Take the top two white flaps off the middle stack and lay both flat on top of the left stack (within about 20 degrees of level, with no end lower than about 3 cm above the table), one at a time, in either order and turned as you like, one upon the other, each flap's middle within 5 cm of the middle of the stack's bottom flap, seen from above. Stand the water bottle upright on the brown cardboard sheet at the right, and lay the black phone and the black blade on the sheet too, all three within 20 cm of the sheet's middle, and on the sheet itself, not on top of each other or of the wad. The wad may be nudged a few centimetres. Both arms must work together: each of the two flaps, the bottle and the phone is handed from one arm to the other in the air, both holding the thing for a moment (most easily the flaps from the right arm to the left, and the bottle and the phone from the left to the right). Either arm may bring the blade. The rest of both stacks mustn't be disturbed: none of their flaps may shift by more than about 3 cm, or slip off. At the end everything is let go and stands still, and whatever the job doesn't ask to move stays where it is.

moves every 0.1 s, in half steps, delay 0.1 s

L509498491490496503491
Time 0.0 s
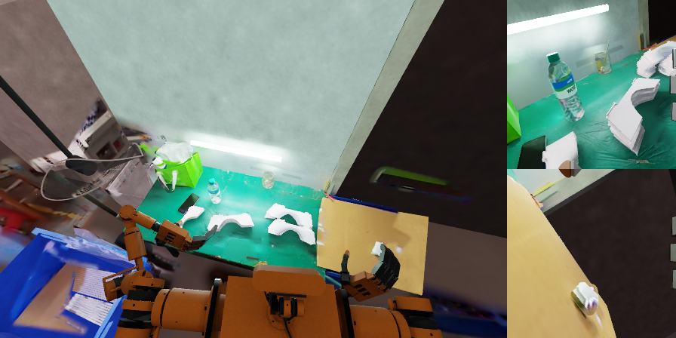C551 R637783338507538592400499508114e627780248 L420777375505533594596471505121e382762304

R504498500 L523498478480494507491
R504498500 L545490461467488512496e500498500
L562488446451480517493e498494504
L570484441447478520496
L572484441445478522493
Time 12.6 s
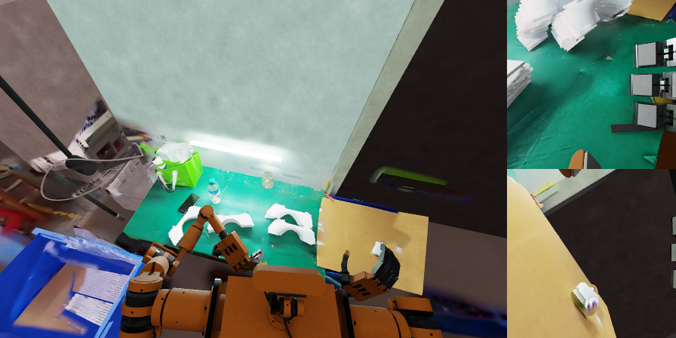C551 R636783338507538592400499508114e627780248 L489809352526571566596487476067e413762319

L488502503498530502500
L490502503498526502500
L490500505500522504500
L492500503500512504500
L496502500
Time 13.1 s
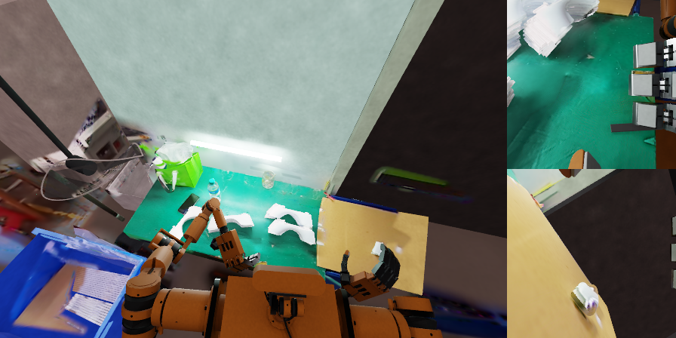C551 R636783338507538592400499508114e627780248 L488808353540570559588487455067e419755329

L496502500
L496502498
L496502498
L496502500
L496502500
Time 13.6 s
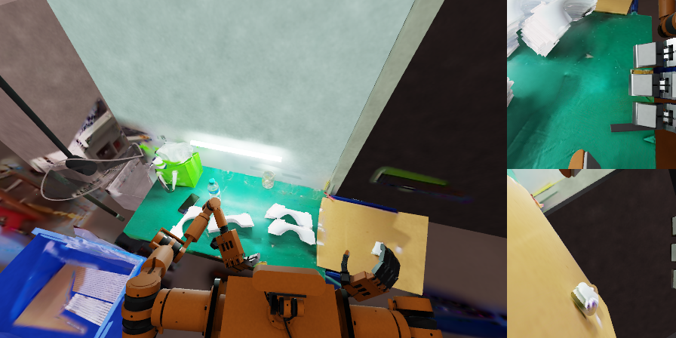C551 R636783338507538592400499508114e627780248 L488808353541570558588488454067e420754330

L496502498
L496502498
hold
L496502500
L496502500
L496502500
L496502498498506504500
L498502498498514504500
L498502498498522504500
L498502498498526504500
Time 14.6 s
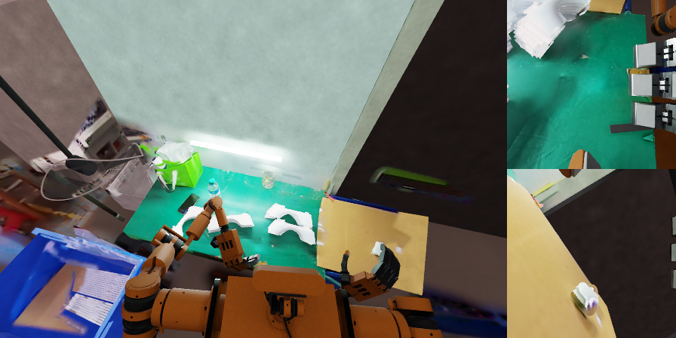C551 R636783338507538592400499508114e627780248 L488809353545570555584488447067e423751332

L496502498498528506500
L498502498498528506500
L496502498500522506500
L496500502500518504500e536452524
L494502502500510504500e521466517
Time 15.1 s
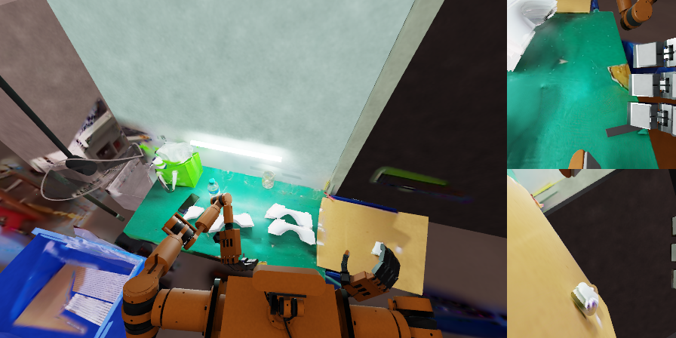C551 R636783338507538592400499508114e627780248 L490809352557571543569488429066e433740340

L494502502
L496502500
L496502500
L496502500
L496502500
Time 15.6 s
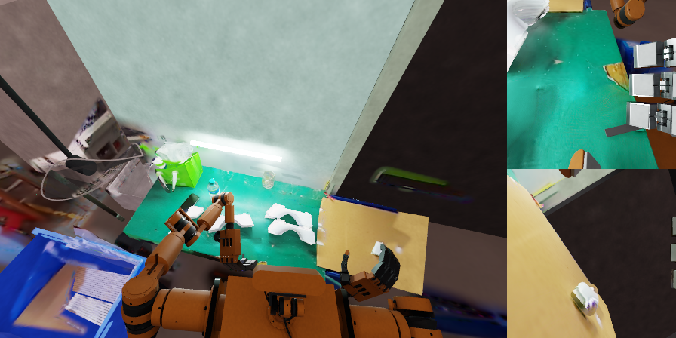C551 R636783338507538592400499508114e627780248 L489809352557571541567488427067e436736341

L496502500
L496502500
L494502500
L496502500
L496502500
L494502500
L496502500
L492502499
L488502497
L484502497
L484502495
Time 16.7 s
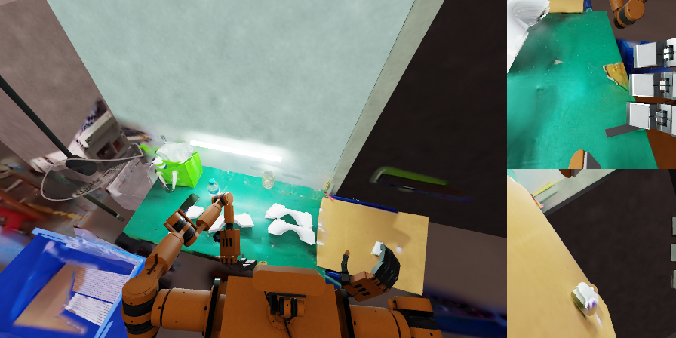C551 R636783338507538592400499508114e627780248 L489809352558571541567488427067e434737341

L488502497
L492502499
L502492498
L512484497
R487496513496494506500 L510456497
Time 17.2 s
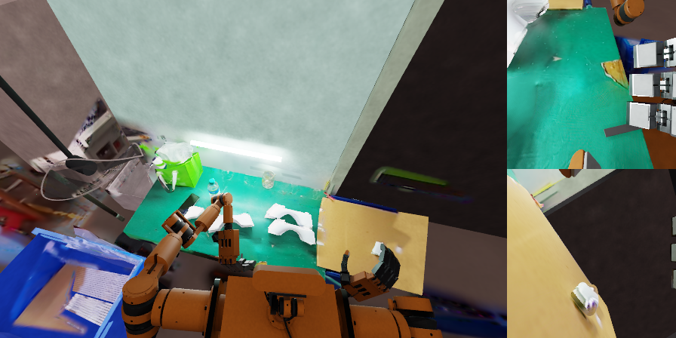C551 R636783338507538592400499508114e627779248 L487808351555572542568490427067e432739341

R472490528493488513500 L506432500
R440480558488478523493 L494416504e465484512
R415474582482468531493 L480410507e459476517
R396480591476460526496 L482426507
R388488592473460518494 L488450505
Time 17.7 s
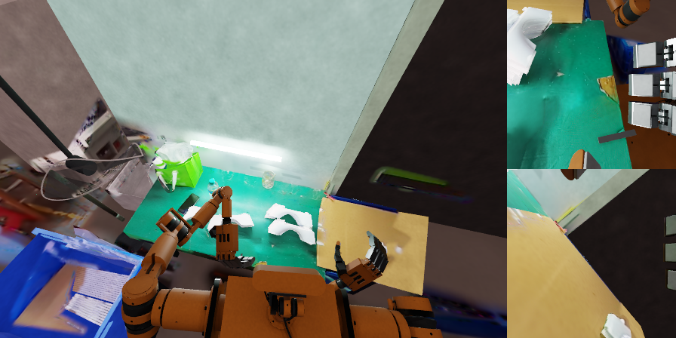C551 R622778352483547587402482491103e627779246 L485791350554574541568491427067e426737342

R380496587472458506496e510502521 L492474505508508499500
R375500579474456498494e514502529 L496488504514514499500e483476513
R368504569475456492500 L494486506532532500500e477464518
R366504561479456487495 L489480509546546501500
R361504550481454483490 L485478511558556500500
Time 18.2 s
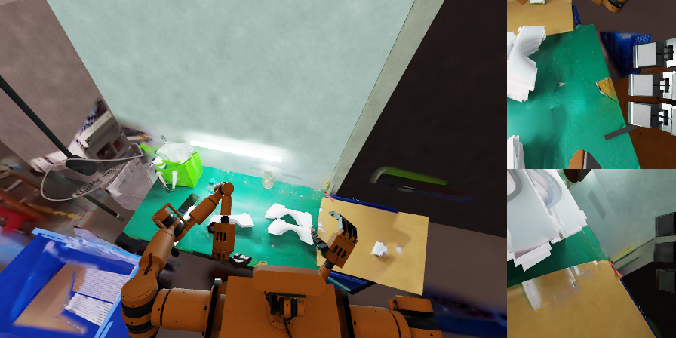C551 R594778371457565563410475465097e628780250 L483785352560568543559499419067e422732345

R359504542483454481495 L487476511564564500500
R356504530487454479495 L483474517566564499500
R355502522490454477495 L481474521566564499500e457448515
R352500508492452472496 L471470538568562493500e432448509
R352498502496450470494 L464464555567560487500
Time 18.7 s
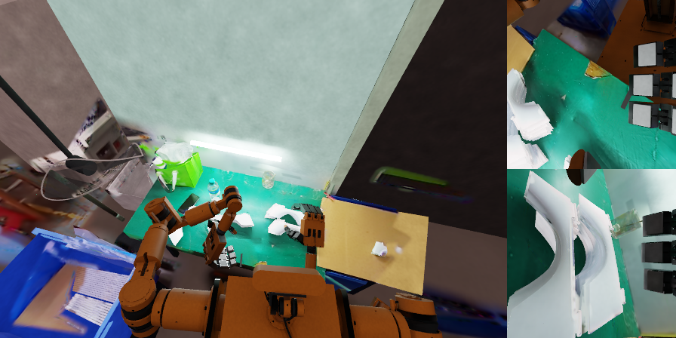C551 R557780381451581532428483433082e629780261 L480778354583544534508550414067e415722348

R351498490500448470496 L446454586567552483500
R354494482502448468493e473494546 L437444609565548479500
R355498468506446466496e469494544 L430436623563542490500e357480438
R359496458510444465494 L430432623562542502500e381498428
R364498443515440461500 L432434619562542520505
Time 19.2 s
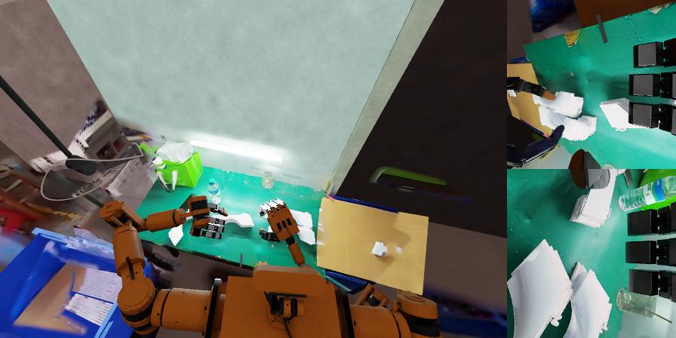C551 R515780376470595512468502405062e623778276 L465764380598520502482592466067e380709340

R367498433519436459493 L432432617562544534505
R382502420525430456487 L441440606559546548500e451490459
R393508409527428456494 L447448598554544558500e468508468
R420518409533428456493 L454464587547540565500
R439524408535426457492e484432615 L460472581543536571500
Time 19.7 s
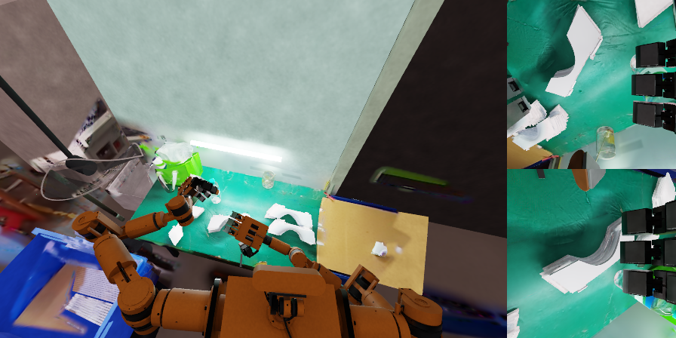C551 R485782356499597524533523408046e615771295 L451749407577561483444578529071e365707329

R470536412529426460496 L467482578537530576505e510518505
R490546418527430462492 L473490580533526576505e517534511
R508550441518442467496e454462535 L485510577525522570500
R517552459510454471495e451476513 L493524573519516565500
R520560471508466477500 L502518554513510545500e535540520
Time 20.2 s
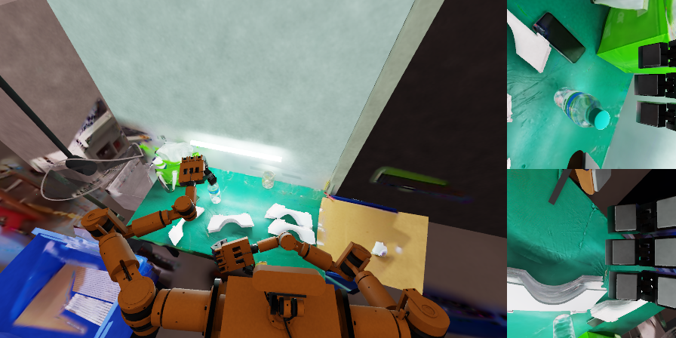C551 R480793336508587548585519451031e607757314 L442748428517598494422517560075e368710331

R520566475507470479500 L504512536508506530500e525548508
R513564485503482486500 L503510516503502512500
R505556492502492494500e465520464 L500504504
R502550498e469528454
R502546494 Le501534490
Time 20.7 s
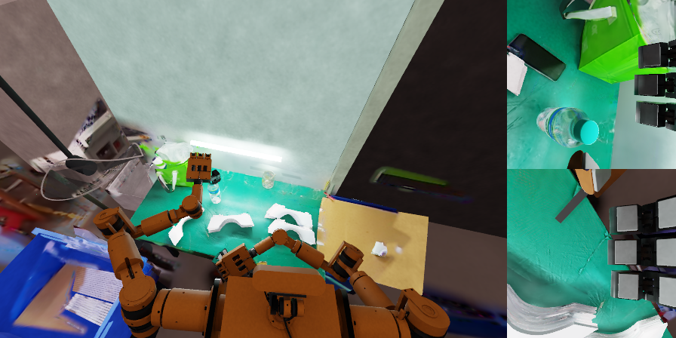C551 R484809334510583555594510467032e599756313 L443751434498600498423499564075e373716333

R500524496 Le501534490
R500506498 L502506498
hold
hold
hold
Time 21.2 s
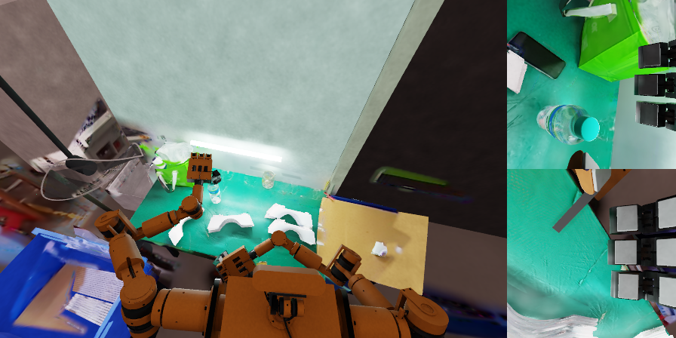C551 R484814333510583555594510468032e597758310 L444751434498600498423499564075e374720333

hold
hold
hold
hold
hold
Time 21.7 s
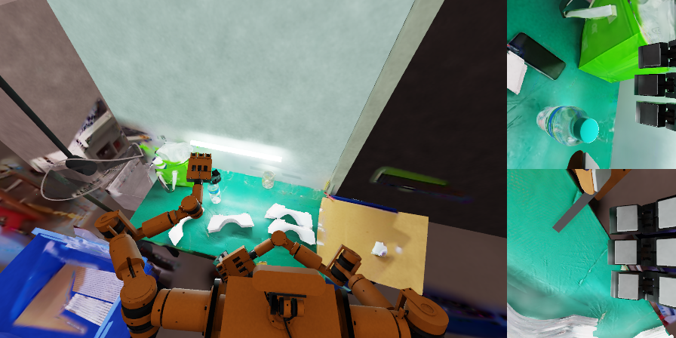C551 R484814333510583555594510468032e596758310 L443751434498600498423500564075e374720332

R506508498498490496500
R512514497497480490500
R512518497499480488500
R510520497499482490500e445476494
R506520498498490496500e465488490
R502518498
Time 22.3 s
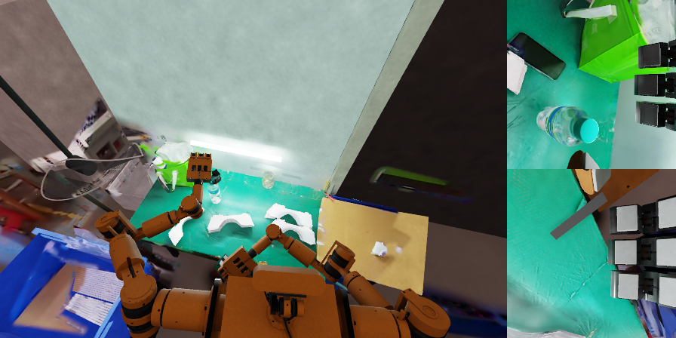C551 R487818332508584554598502481032e589752312 L443751434498600498423500564075e374720332

R500510500500500500481
R500504500500500500481
hold
hold
hold
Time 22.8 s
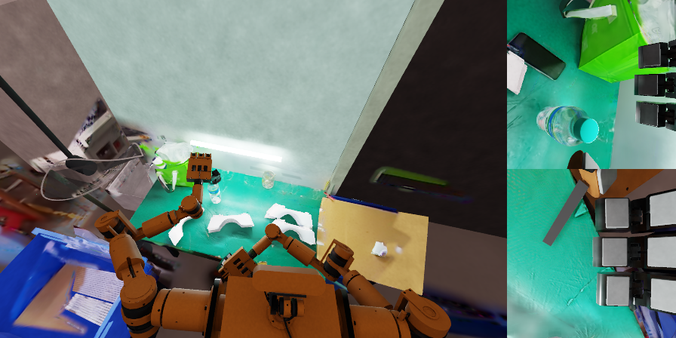C551 R487820332508584554598502482012e588751313 L443751434498600498423500564075e374720332

hold
hold
hold
R500484502
R500468502
R503442516
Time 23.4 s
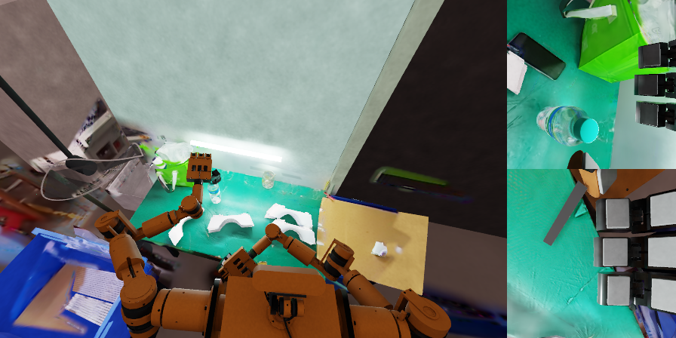C551 R487819332508584554598502482013e589751313 L443751434498600498423500564075e374720332

R506424528e503492508
R506432526e494494500
R505448520
R503474508
R500494502
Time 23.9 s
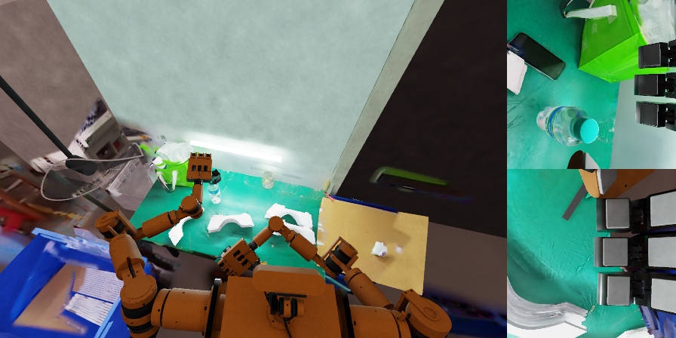C551 R487803336508584554598503482013e590749315 L443751434498600498423500564075e374720332

hold
hold
R509498513504504500509
R518498525506508502509
R529500540508512505516
R538500550510516505515
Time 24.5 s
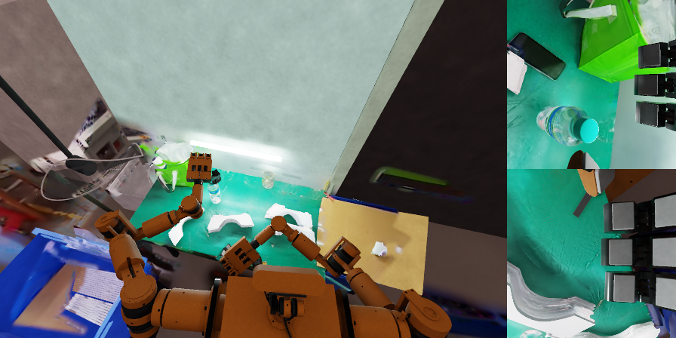C551 R489802339509583556598504480022e592749316 L443751434498600498423500564075e374720332

R540498553512516505519
R540498553512516505513
R538502550510516505517e537524487
R538506550510516505512e533522486
R522516529506510504505
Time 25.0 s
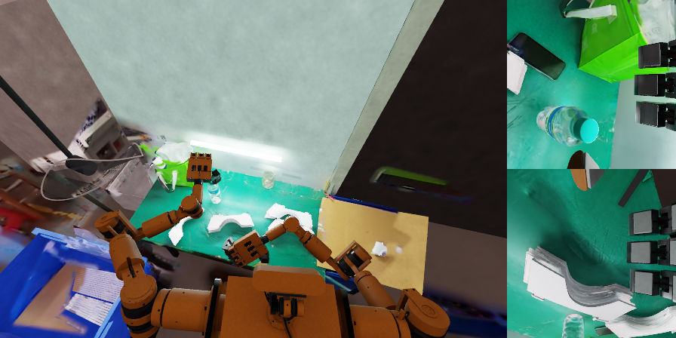C551 R499801353513577563593512466063e605756315 L443751434498600498423500564075e374720332

R509526511
R502518502
R500506500
R500500500
hold
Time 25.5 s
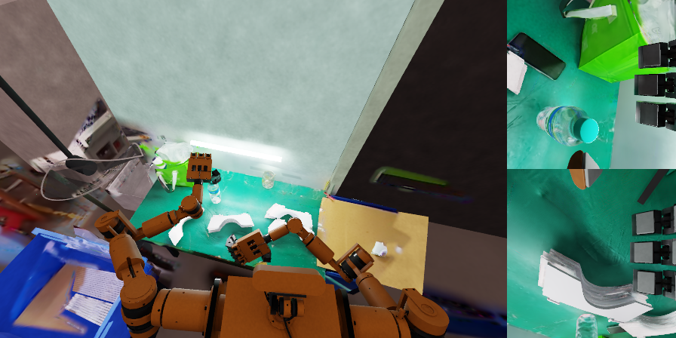C551 R502805357515575564592514463066e607758313 L443751434498600498423500564075e374720332

hold
R498514498
R496526496500498500500
R498524496
R500514496
R504508494
R507508491
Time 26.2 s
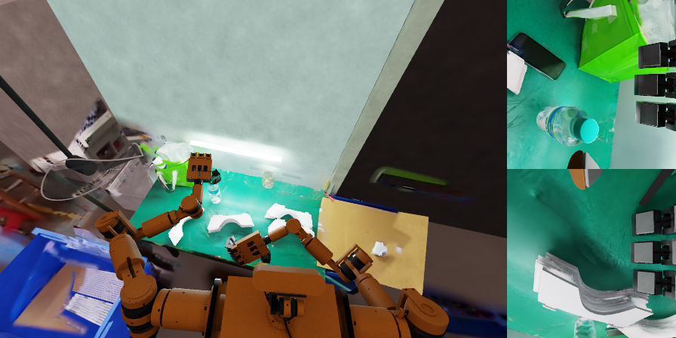C551 R501809357514575565592514464066e606759312 L443751434498600498423500564075e374720332

R511504487
R513502487
R517502487
R515502487
R515502487
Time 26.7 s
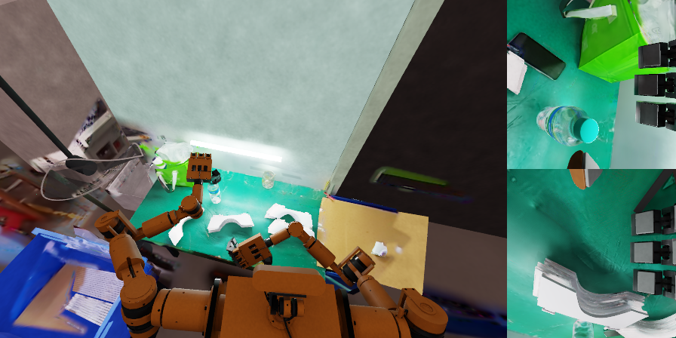C551 R503809353513575565592515464066e610761310 L443751434498600498423500564075e374720332

R515502487
R509502491
R504502496
R502502498
R502502498
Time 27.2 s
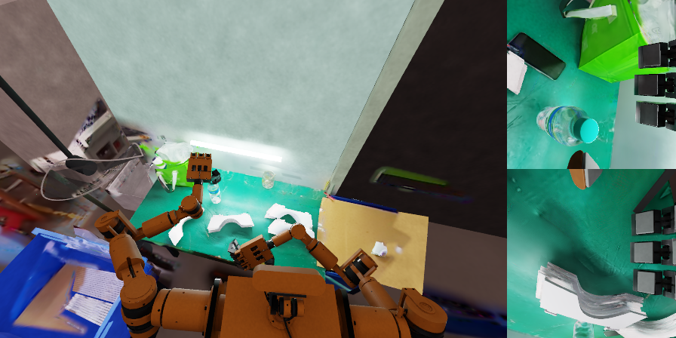C551 R505808351513575565592516464066e612763308 L443751434498600498423500564075e374720332

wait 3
R502502494498506498500
R503502490498512498500
R505502490500514500500
R507502487500516500500
R505502488500516500500
R505504488500516500500
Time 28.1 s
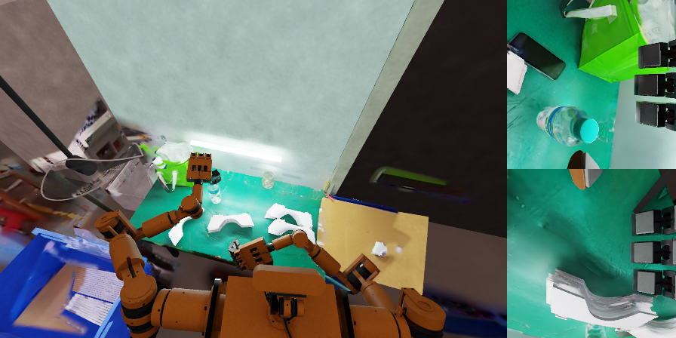C551 R506808349520575563587515454066e615767303 L443751434498600498423500564075e374720332

R505502488500516500500
R505502490500516500500
R504502494500508500500
hold
hold
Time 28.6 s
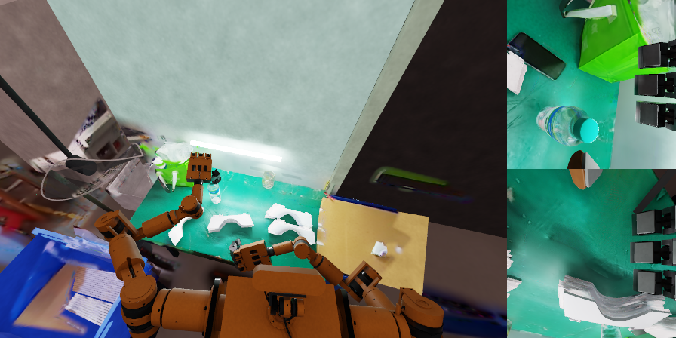C551 R507808347527575560582515445066e617770297 L443751434498600498423500564075e374720332

hold
R500498502
R498496506
R498484506
R498472506
R490464495498492498496
R479456483496486498500
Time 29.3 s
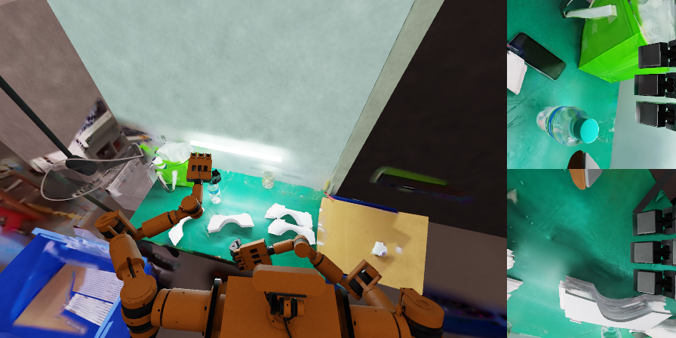C551 R507807346528576558582513444066e617770299 L443751434498600498423500564075e374720332

R464478466492474497491
R451506453490466497489
R448518447488464495494
R446514446486464497489
R455520455488468497493
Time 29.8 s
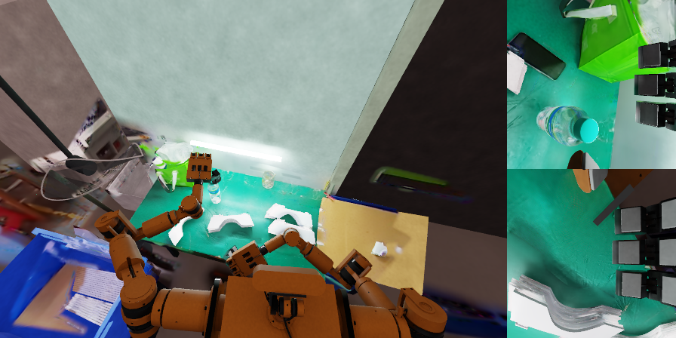C551 R497805337516581557594505467042e605762308 L443751434498600498423500564075e374720332

R461526461490474497491
R479532479496486498496
R491532493500496500494
R498520498500500500505
R498506500
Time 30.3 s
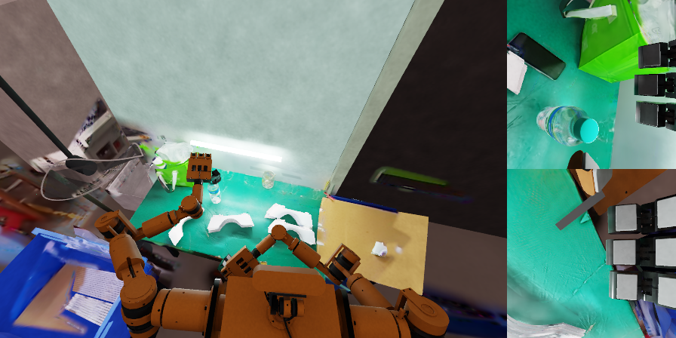C551 R491812330509584554598502481029e594756310 L443751434498600498423500564075e374720332

hold
hold
hold
R498508500
R498518502
R498522502500498500500
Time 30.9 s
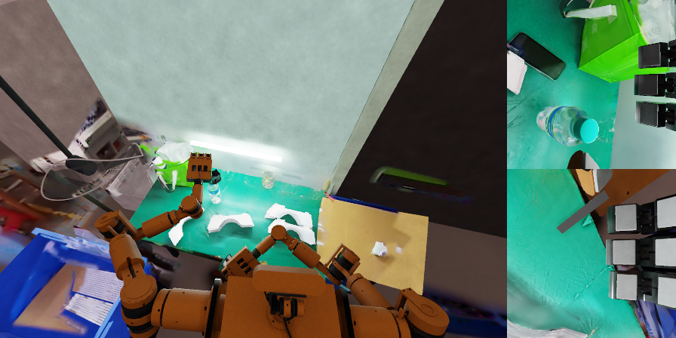C551 R492814331509584554598502481029e594756310 L443751434498600498423500564075e374720332

R498520500
R498516500
R498516500
R498508500500500500484e491504489
R500502500500500500484e493504490
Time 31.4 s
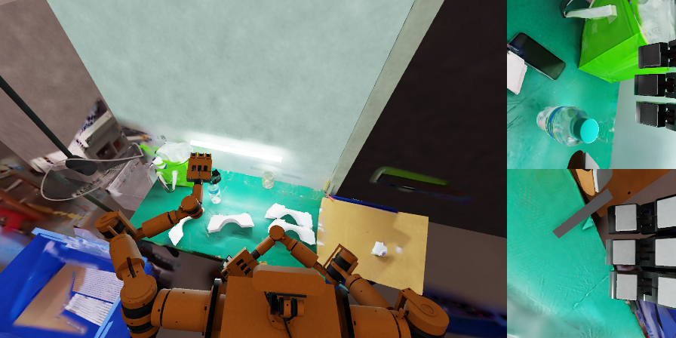C551 R491819331509584554598502482020e591756309 L443751434498600498423500564075e374720332

hold
hold
hold
hold
hold
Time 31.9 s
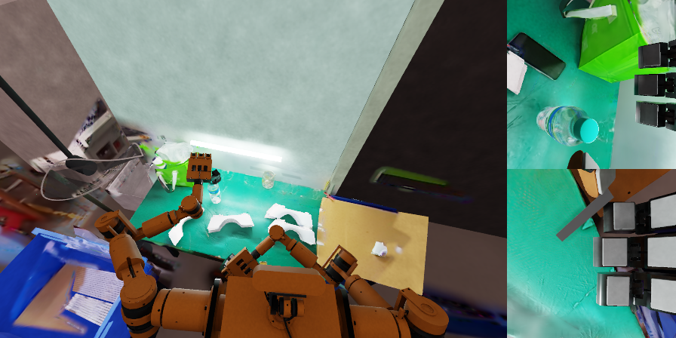C551 R491819331509584554598502482013e591756309 L443751434498600498423500564075e374720332

hold
R500484500
R500468502
R503440516
R506420526
R506432526
R503450520
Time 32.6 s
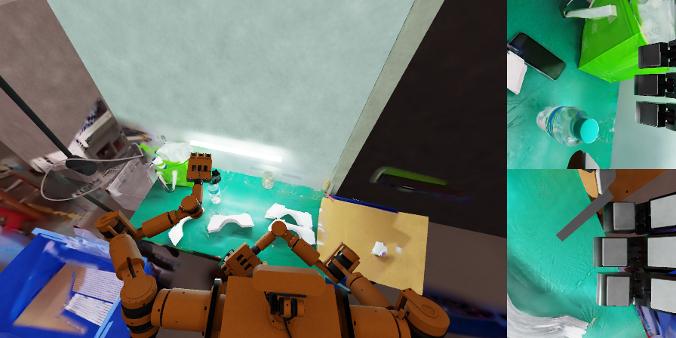C551 R491806333508584554598502482013e592754311 L443751434498600498423500564075e374720332

R503476510
R500492504
hold
hold
R518492499 L500516500
R536482500 L500530502500500502500
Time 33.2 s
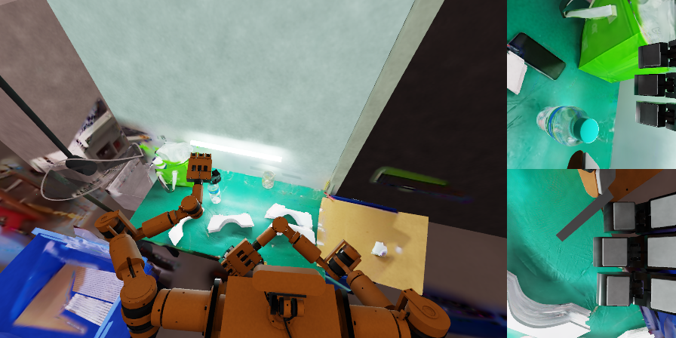C551 R492801335508584554598502482013e594753314 L443752434498600498423500564075e374721332

R574466501 L502548502500500504494
R604454503 L502560500500500502494e511546487
R625458505500508504500 L500554500500500500494e509542485
R633466507498516506500 L498548500500500500491
R639482508494524506500 L494528506500500502487
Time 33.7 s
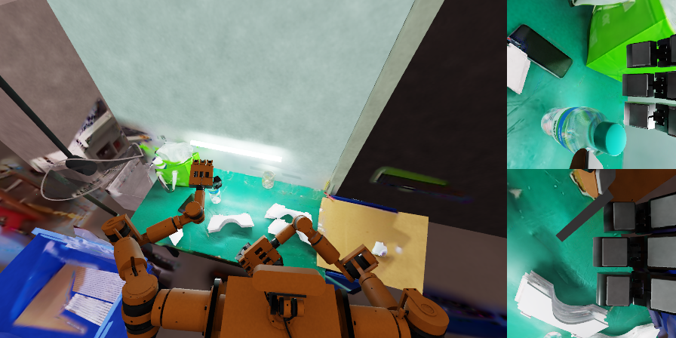C551 R516791335509584554598504478013e614759312 L443765434497600498423499564059e376728330

R637490511495530508500 L493512509500500502484
R639498510495534510500 L496504506500500500481
R639502512493536513500e636518412 L498502502500500500477
R639506510491538513500e632506403
R639506510493540511500
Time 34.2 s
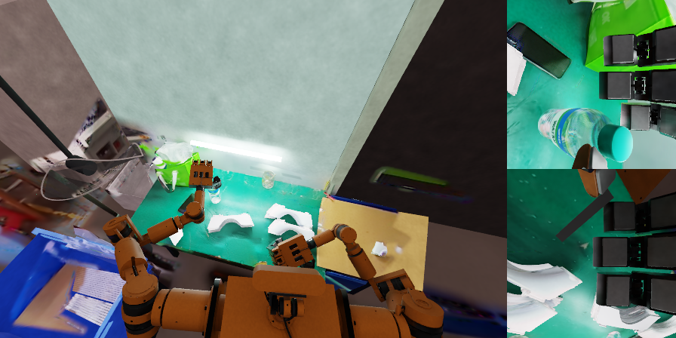C551 R551789338515588545587510452013e647767294 L442766436496600499423498564022e376730330

R641506510493540511500
R639506510491540513500
R639506508491540513500
R639506508491538513500
R639506508491538513500
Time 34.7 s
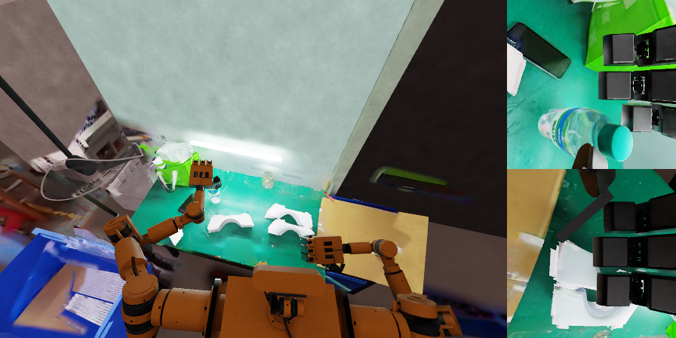C551 R587790341518593533563515424012e670763266 L442766436496600499423498564021e376730330

R637506509491538511500e558448412
R629512507493534511500e547450429 L500484500
R625518507493530511500 L500468500
R613528508494522506500 L500446500
R603538509496516504500 L500426500
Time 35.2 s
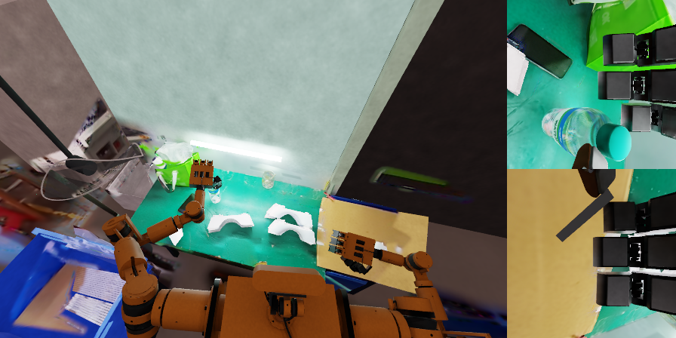C551 R621793344518596522535515408012e682753248 L442764435496600497423498564021e376728330

R591548508496508504500 L502418502
R583556508 L500418502
R561552510 L500432500e496490502
R541548507 L500446500e500504500
R518538503 L502474500
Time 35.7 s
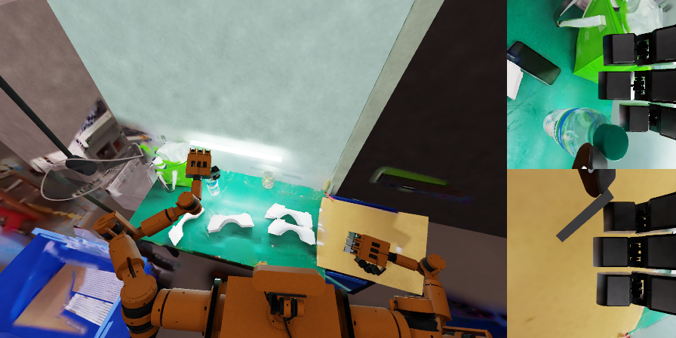C551 R641805346517597519530513405012e682754251 L442745435495600498423497564021e374721333

R504528502 L502494500
R498512500500500500518
R500498500500500500518
R500496500 Le502516496
Le502516496
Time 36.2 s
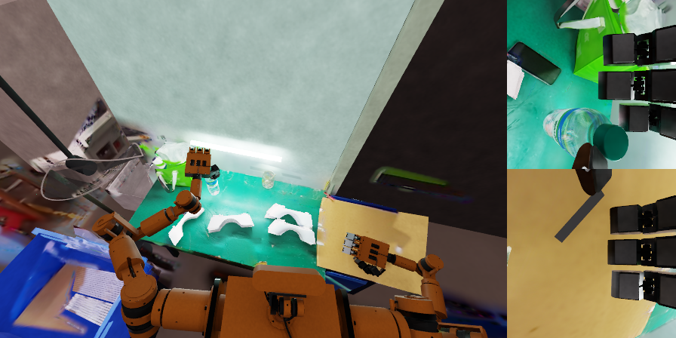C551 R643811346517597519530513406030e680755254 L442743435496600498423498564021e374722332

R500484500500500500506
R500468500500500500505
R500442500502500500511
R502424500500500500512
R502434502500500500508
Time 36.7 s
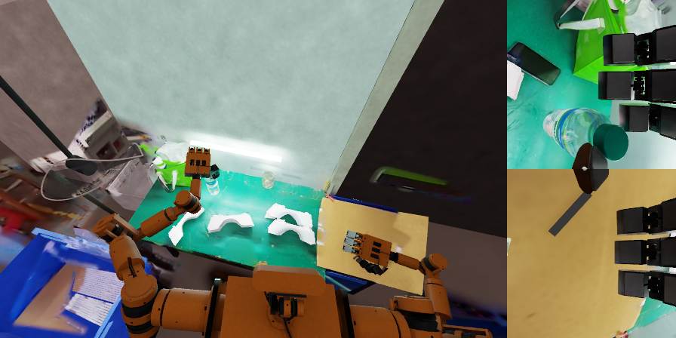C551 R642802346516597519531513406045e682753252 L442743435496600498423498564021e374723332

R502454502 Le504516496
R500478500 Le504516496
R500494500
hold
hold
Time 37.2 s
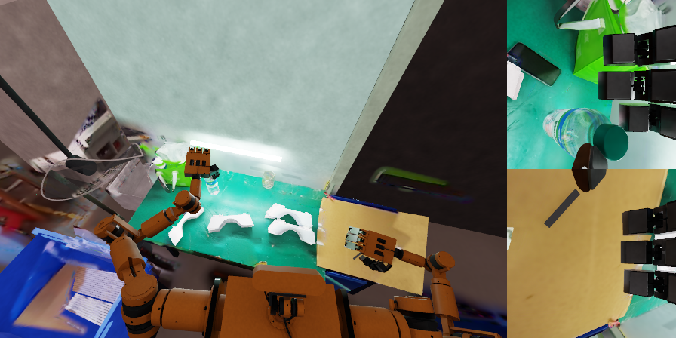C551 R642794346516597519531513406051e685750250 L441743435496600498423498563021e375725331

hold
hold
hold
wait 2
R485490509498504504500 L518496493
R467482516497506508500 L537492485
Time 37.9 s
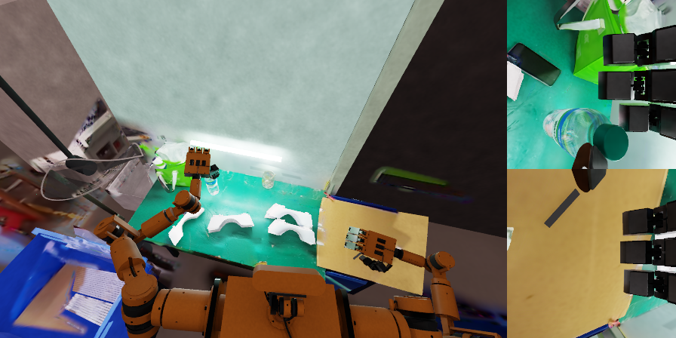C551 R642793347516597519530513406051e685750250 L442743435495600497423498563021e376725332

R432460535495512518500 L568486473
R405444551494518526500 L586482466
R392436558492520529500 L596484465500504498500
R390436558490518531500 L598486465500506498500
R388438560492518531500 L598490467500508500500
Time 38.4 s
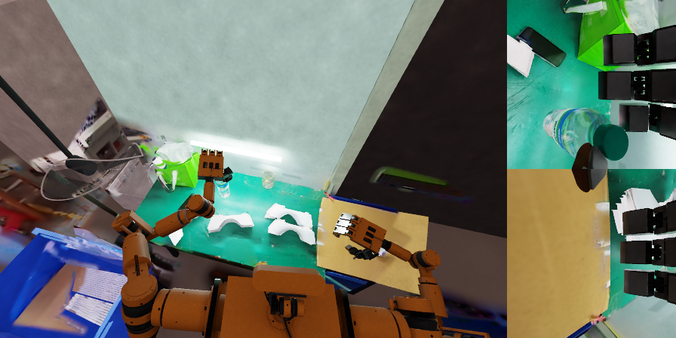C551 R622781358499599511514511402051e679755252 L461740428496600498424498565021e389729338

R388442562492520531500 L598494467500510500500
R384446560490522531510 L598496467500512500500e571524511
R382448562490520533510 L598498469500512500500e571526507
R382452562492520533511 L600500469500512498500
R382454564490522533508 L600500469500512498500
